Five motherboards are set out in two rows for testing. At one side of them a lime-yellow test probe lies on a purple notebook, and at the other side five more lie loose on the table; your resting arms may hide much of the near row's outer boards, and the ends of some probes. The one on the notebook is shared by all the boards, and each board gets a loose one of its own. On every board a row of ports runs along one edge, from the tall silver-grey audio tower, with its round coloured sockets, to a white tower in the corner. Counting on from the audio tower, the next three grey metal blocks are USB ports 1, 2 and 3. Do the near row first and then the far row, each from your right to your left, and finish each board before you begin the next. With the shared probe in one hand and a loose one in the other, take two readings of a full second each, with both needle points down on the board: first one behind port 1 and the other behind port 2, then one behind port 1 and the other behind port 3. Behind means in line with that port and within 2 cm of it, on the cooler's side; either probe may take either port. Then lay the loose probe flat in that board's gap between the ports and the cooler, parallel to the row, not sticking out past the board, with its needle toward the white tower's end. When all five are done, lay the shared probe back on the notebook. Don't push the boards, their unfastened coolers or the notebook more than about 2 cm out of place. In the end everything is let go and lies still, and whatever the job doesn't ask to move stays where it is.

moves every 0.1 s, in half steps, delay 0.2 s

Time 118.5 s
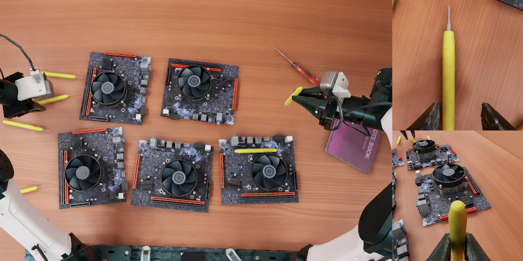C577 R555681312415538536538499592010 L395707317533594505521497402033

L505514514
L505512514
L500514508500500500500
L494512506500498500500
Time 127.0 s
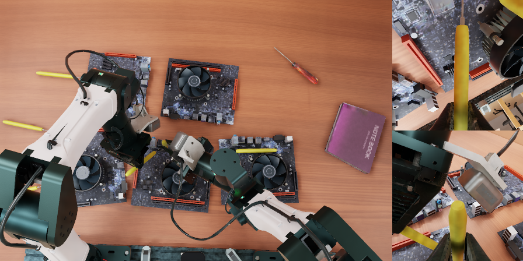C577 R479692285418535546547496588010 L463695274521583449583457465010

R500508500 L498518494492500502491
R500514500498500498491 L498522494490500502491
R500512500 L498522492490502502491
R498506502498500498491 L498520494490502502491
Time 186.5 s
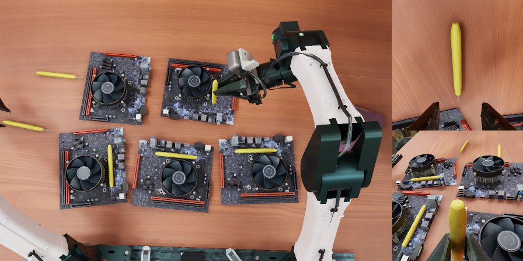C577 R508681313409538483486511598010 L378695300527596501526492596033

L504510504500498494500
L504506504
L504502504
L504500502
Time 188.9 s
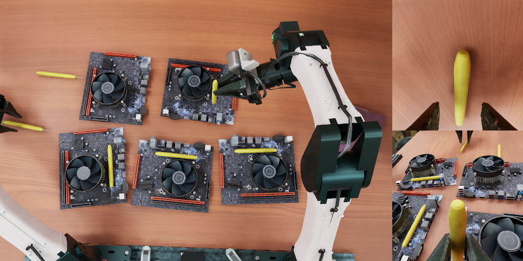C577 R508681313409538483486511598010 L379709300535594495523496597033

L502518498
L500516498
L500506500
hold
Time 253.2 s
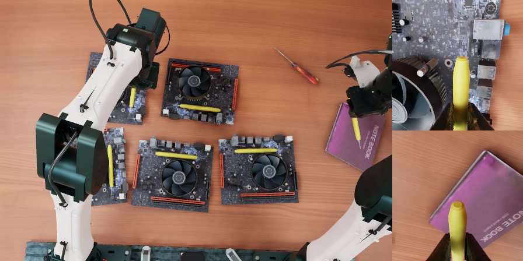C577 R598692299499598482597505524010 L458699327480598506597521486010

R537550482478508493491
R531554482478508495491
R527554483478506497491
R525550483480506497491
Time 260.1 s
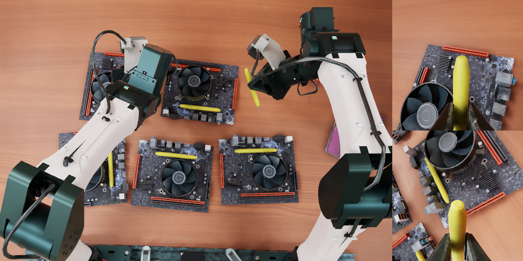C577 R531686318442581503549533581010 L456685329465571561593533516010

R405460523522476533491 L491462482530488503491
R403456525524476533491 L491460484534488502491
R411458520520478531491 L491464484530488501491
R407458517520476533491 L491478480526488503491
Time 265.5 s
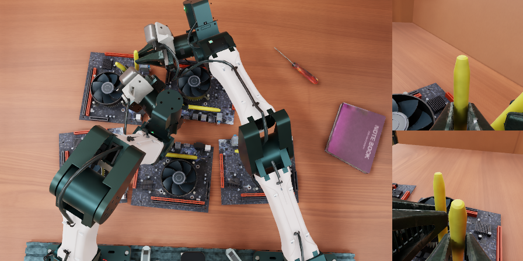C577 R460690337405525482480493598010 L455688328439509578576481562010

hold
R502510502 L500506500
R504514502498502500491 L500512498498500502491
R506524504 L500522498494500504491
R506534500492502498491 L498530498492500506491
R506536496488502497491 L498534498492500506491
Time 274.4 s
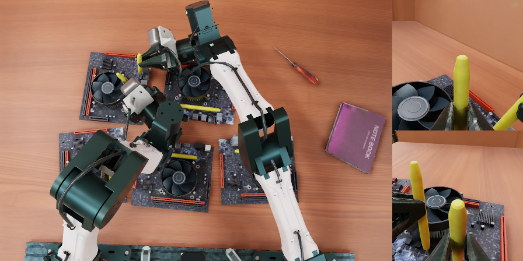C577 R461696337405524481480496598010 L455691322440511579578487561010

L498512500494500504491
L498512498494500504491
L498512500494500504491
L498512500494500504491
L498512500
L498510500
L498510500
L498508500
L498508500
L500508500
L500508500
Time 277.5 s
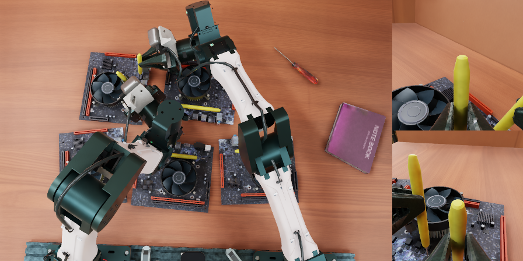C577 R461696337405525481480497598010 L455690323440511579578488561010

R498418504516500507491 L502444502517500489491
R498420504516500507491 L502442504515500489491
R498422502514498507491 L502448506512500491491
R502424496510496509491 L504460506502502494491
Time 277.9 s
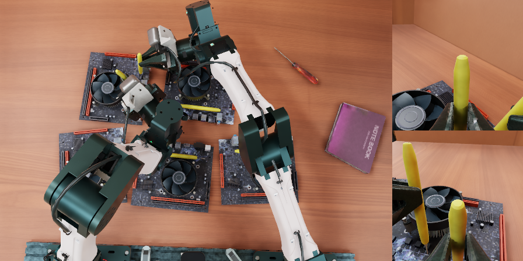C577 R461696338405526483482497598010 L455686323440509580578484560010

R504430490506496508491 L504470506494504496491
R521428485500500502491 L506472506490508493491
R537432480494504496491 L508476508488510491491
R557440477492510490491 L509478514487510487491
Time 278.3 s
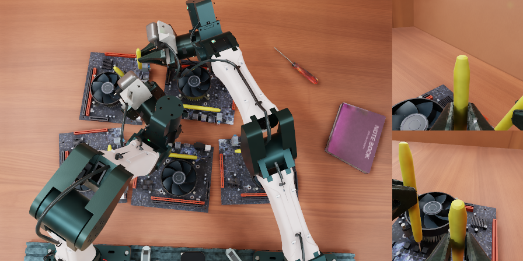C577 R462690338405528485483495598010 L455682322441513580579490560010

R573442482493514486491 L511480519489510485491
R570450489495514488491 L511476521495508484491
R570460489497514488491 L513478521493508484491
R571474480493516484491 L511480521485510487491
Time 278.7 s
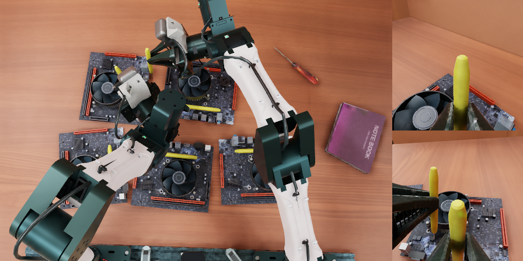C577 R471682334407535489490506599010 L455683321445526580583501556010

R565482481493514484491 L511478521487508487491
R569482485493514484491 L513474523487510487491
R575486482493516482491 L513478523485510487491
R567490485493514484491 L511478521487510489491
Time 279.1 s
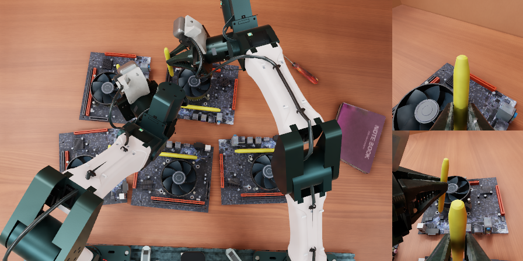C577 R483679331411545495502514599010 L455684322450538577586509551010

R569494485493514484491 L513478523485510489491
R573498482491516482491 L513478521479510489491
R565502483491514484491 L513476523484510491491
R569504485493514482491 L513476525486510491491
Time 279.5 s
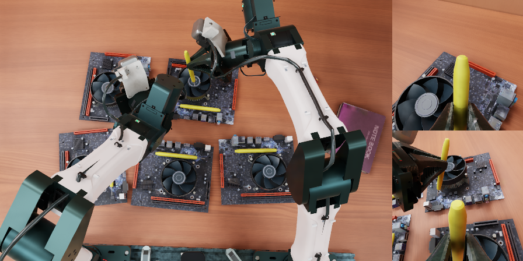C577 R496679327416555500514522597010 L456685322455552573588516544010

R571506482491516482491 L513480523480512493491
R565506483491514484491 L511482521482510493491
R569506485491516482491 L513486523482512493491
R573510482489516483491 L511496521476512495491
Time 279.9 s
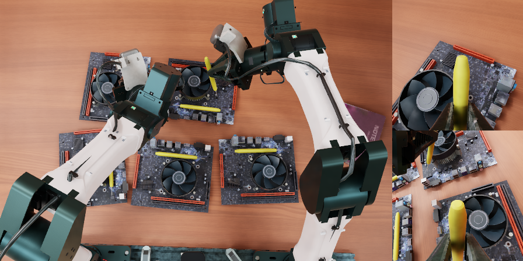C577 R509681323424565503527527592010 L456684323459563566591521536010

R565510483489514485491 L511500521476512497491
R569510485487516483491 L511506523476512497491
R571512480487518481491 L511514519472514499491
R565510483489518483491 L509512520474512499491
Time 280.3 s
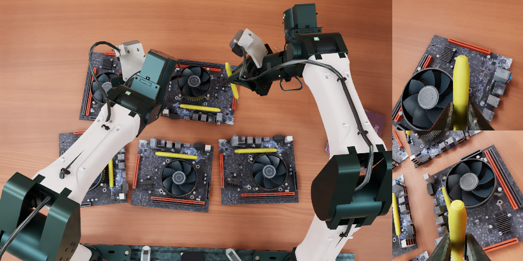C577 R521683320433574505539530587010 L457682324464573558593524527010

R569510483487518483491 L509512522474512499491
R573510480485520481491 L511512521472512497491
R567512483485518483491 L509510522476512497491
R571512484487520483491 L509512522476512497491
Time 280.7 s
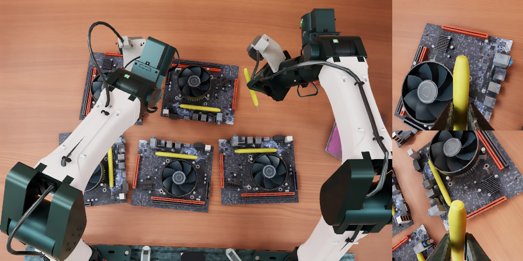C577 R533685316443582505551531580010 L457684324467582546594529516010

R575510484487520481491 L509512520472514499491
R567508487487518483491 L509514520476512499491
R570514491487520483491 L509516522476512499491
R572520494485520481491 L507518518474512499491
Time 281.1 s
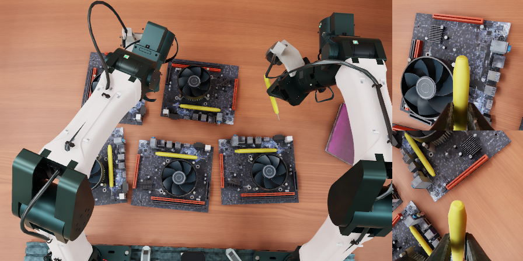C577 R546687312453588502563531571010 L458684325470589534595531504010

R568522497485520483491 L505518520476510499491
R574524496485520481491 L503530520478508499491
R578524496485522479491 L501540518478506499491
R572526496485520481491 L501542516480504501491
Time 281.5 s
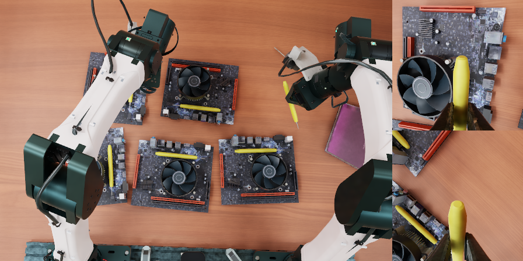C577 R558689308464593498574529561010 L459686327471593522595531494010

R576530496483520481491 L499546514484502501491
R578532494481520479491 L497546516490500502491
R572534494483520481491 L495542514492500502491
R576534492483520481491 L493534512494498502491
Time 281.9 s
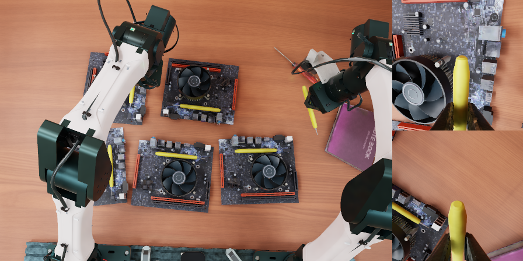C577 R570690305475597494583524551010 L459692328471595512595530488010

R580534490481522479491 L495528512
R574534492483520481491 L495520512
R578536492481520481491 L497516512
R582534490481522479491 L496516510
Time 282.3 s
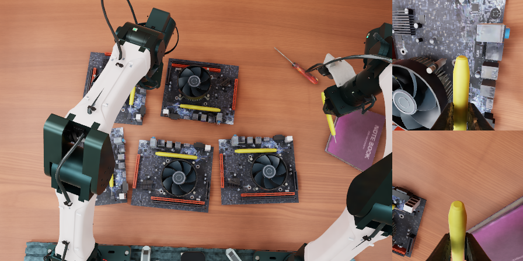C577 R582692301486598488590518539010 L459696328470595509594531486010

R576534492483520481491 L495516510
R574528490485520481491 L495516510
R566522491485518481491 L494516508
R560518493487516483491 L496512508
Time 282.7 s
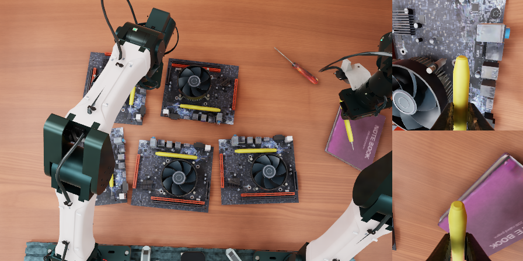C577 R594695298495598480595510528010 L459696328470595509594531486010

R546518498491512486491 L500504508
R536526500492510492491 L500498508
R528532503492508494491 L500498504
R524536505490508496491
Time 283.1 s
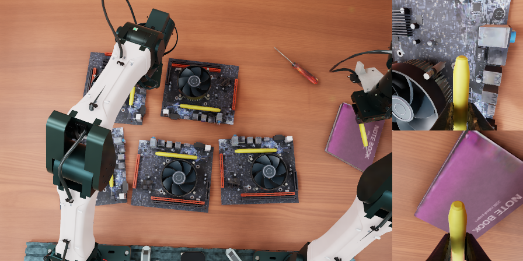C577 R602694295503597475598502520010 L458698328470595507594531487010

R522536503490506498491
R520534505492506498491
R516530505494504500491
R510532505494504502491
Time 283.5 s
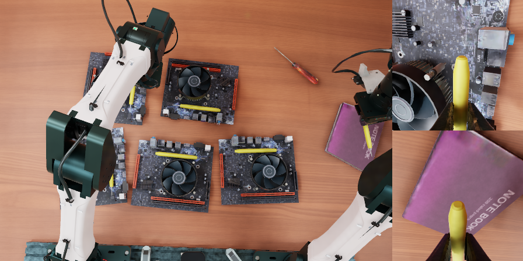C577 R606696294506596471598500517010 L458698329470595508594531487010

R508534506494504502491
R506534508496502504491
R504530508
R504526508
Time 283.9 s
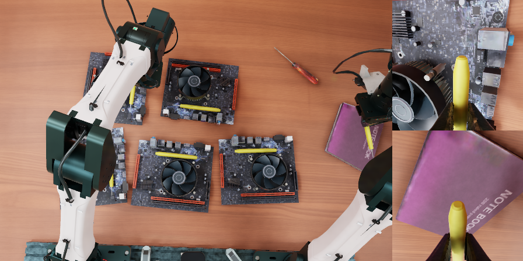C577 R607698294506595469599499516010 L458698329470595508594531487010

R504526508
R502526510
R502526508
R502522508
R500512506
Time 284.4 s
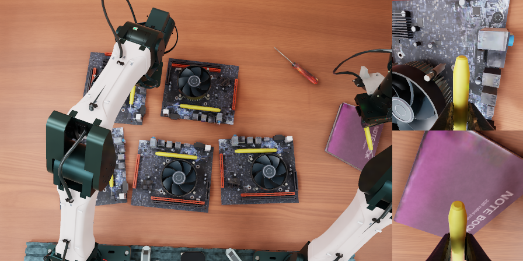C577 R607699294506595468599500516010 L458698329470595508594531487010

R500504508
R498500506
R498500504
hold
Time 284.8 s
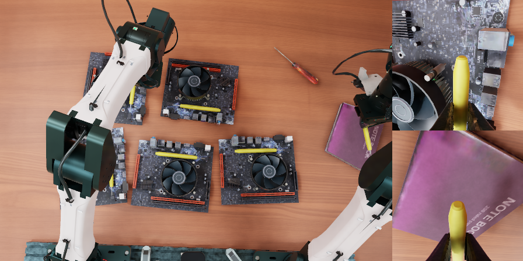C577 R608701294505594467599500515010 L458698329470595508594531487010

hold
hold
hold
hold
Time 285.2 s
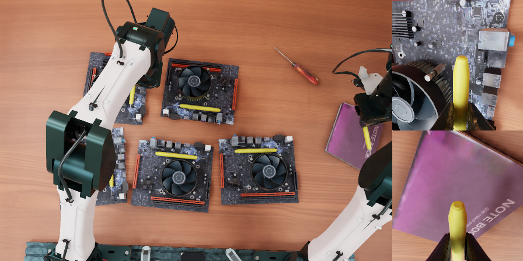C577 R608701294504595468599501515010 L458698329470595508594531487010

L498504500498500500491
L496510498496500500491
L494522498494498502491
L492534498492498502491
L492540498492498502491
L494534502494498502491
L496526502
L498520504
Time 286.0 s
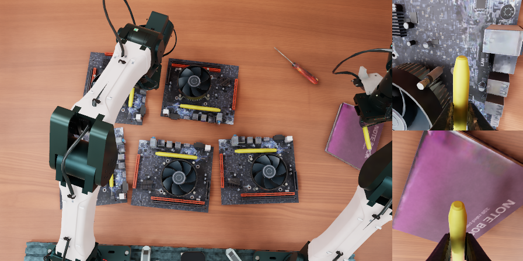C577 R608701294504595468599501515010 L457703328468595504594532487010

L500516504498500500491
L498520500
L498524500
L500516502
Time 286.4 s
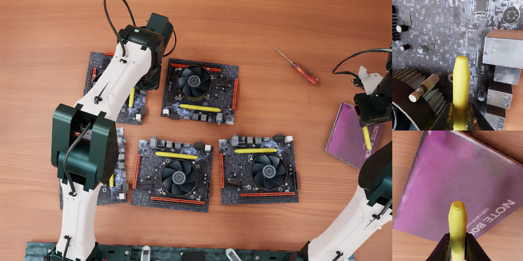C577 R608701294504595468599501515010 L456706329468595503594532487010

L498514500
L500514500
L500514500
L500512498
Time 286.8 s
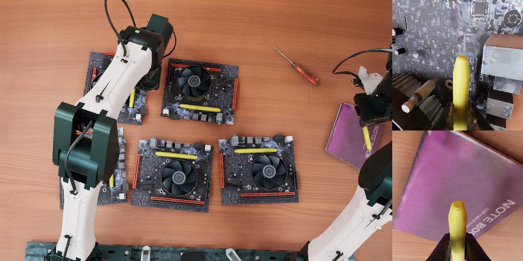C577 R608701294504595468599501515010 L456707329468595504594532488010

L500506500
L500504500
L500504500
L500504500
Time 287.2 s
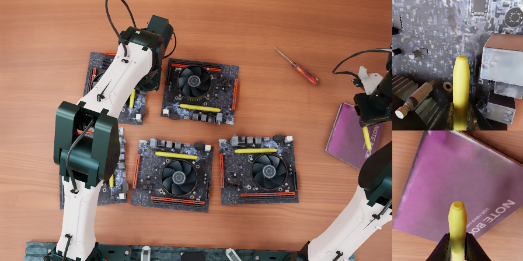C577 R608701294504595468599501515010 L456708329468595503594532487010

L500504500
hold
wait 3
L502498502500500500514
L502500502500500500508
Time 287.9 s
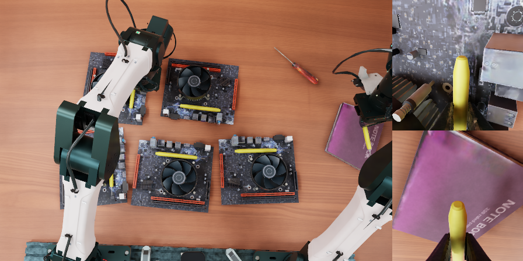C577 R608701294504595468599501515010 L456709329468595502594532487010

L502498502500500500505
hold
L504500502
L504500502
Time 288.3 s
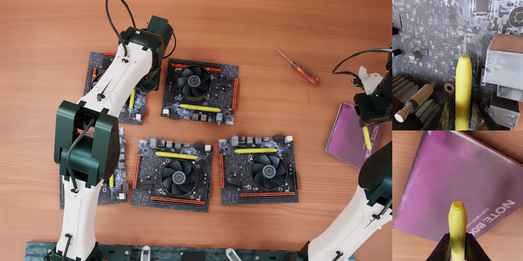C577 R608701294504595468599501515010 L456709329467594502594533487018

hold
R500506498498500500491 L506496500
R498512498 L508494498
R498524496494500502491 L512482497502502498500
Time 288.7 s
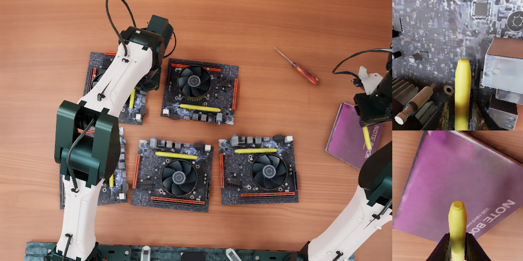C577 R608701294504595468599501515010 L456709330467595503594533487018

R496534494490500504491 L516468495504504498500
R496540494490500504491 L513444489506504498500
R498540498492500502491 L513420481508504498500
R500528500 L509398472508504498500
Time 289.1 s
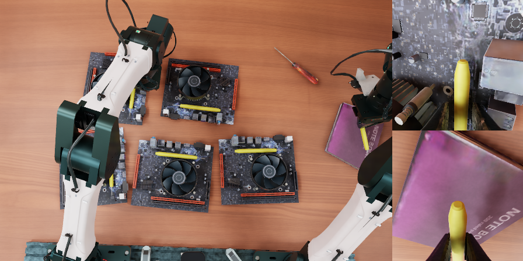C577 R607705294503594465599502515010 L456709330468595502594532487018

R500520500 L504390464508502496500
R500514500 L500404462506502498500
R500508498 L496428460
R498508496 L496446460500500500500
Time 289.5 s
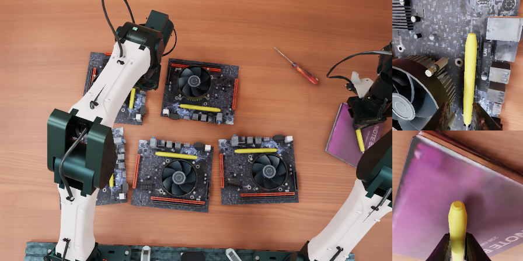C577 R608710295502593463599503515010 L456698327468595504594532486018

R498508496 L496454462
R498506496 L498456468
R500506496 L499458470
R500506496 L501462476
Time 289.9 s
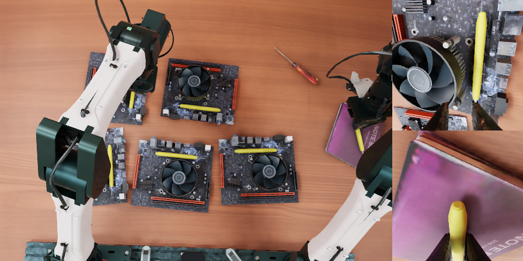C577 R608710295502593463599504515010 L455692323468595503594532486018

R498504496 L497464476502498498500
R498504496 L495466476
R500502496 L491464476502496500500
R500502496 L489462479
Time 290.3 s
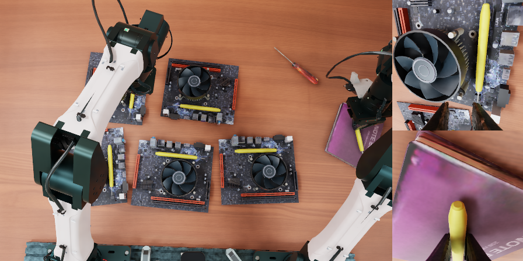C577 R608711295502593463599504515010 L455690321468595502594532486018

R498502496 L491466480
R498502498 L493470484
R500502496 L495472484
R500502496 L495474484
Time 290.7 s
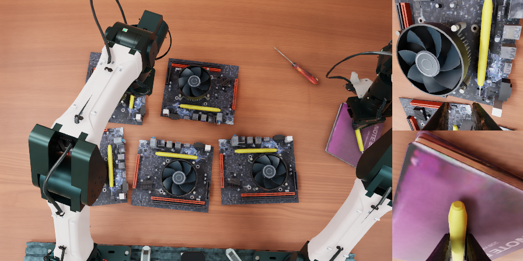C577 R608711295502593463599504515010 L454689320468595502594532486018

R500502496 L495474486
R498502496 L495474486
L498476492
L498484494
L498496496
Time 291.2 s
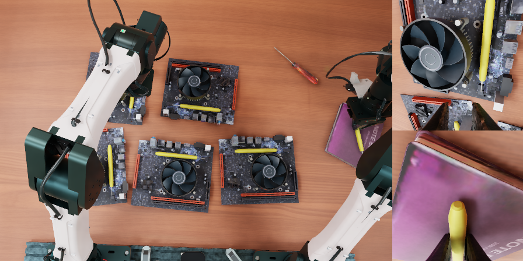C577 R608711295502593463599504515010 L454687318468595503594532487018

L498504496
hold
hold
hold
